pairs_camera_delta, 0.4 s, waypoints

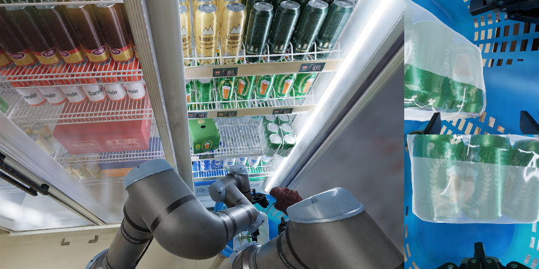R 347 468 957, -26 41 87, 12 -88 45, 0. L 210 445 924, 19 97 15, 23 10 -97, 87. Camera 890, 0 -60 -80

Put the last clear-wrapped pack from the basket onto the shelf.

R: position x=+1 y=-3 z=-6 rotation rx=+0.4 ry=+0.3 rz=-0.9 | L: position x=+3 y=+0 z=-1 rotation rx=-0.2 ry=+0.1 rz=-0.9 grip=+1
